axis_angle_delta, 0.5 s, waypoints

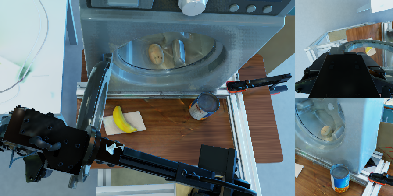R 80 342 338, 1 0 -100, 98 -21 1, 47. Camera -2 250 817, 34 -14 -93, -3 -99 13

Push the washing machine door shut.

position: 0.5 0.1 -2.2; rotation: -0.97 0.26 0.02 3.5; gripper: 4.7
